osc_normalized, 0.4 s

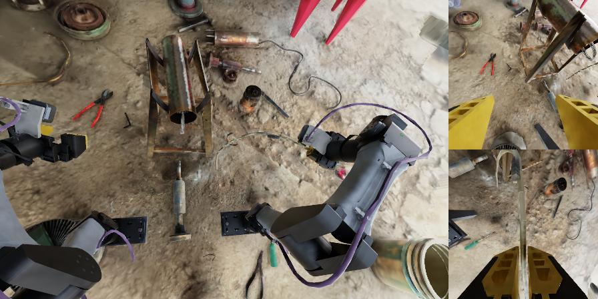R 203 -388 525, 36 7 -93, 83 -47 29, 8. L 255 314 497, 66 -28 -70, -29 -95 11, 88. Camera 18 -3 1025, 34 -19 -92, -6 -98 18

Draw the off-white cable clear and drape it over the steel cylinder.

[0.053, 0.476, 0.340, -0.007, -0.291, 0.257, 1.00, 0.100, 0.220, 0.363, -0.068, -0.238, -0.234, -1.00]
